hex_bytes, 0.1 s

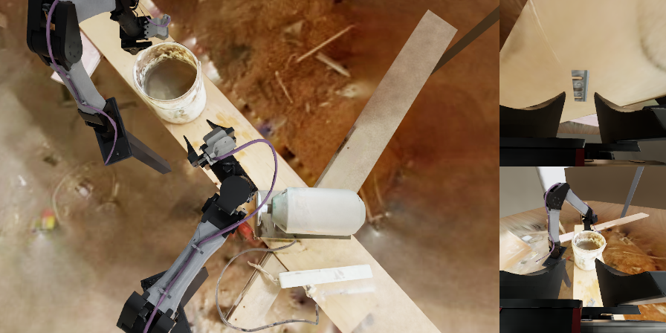R -119 683 213, -60 -6 80, 80 2 60, 62. L -407 992 630, 7 100 2, 6 1 -100, 59. Camera 1006, 0 98 19, 100 0 0

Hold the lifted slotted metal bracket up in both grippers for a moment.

8008008008008008004848167CB75289082E7F94EC
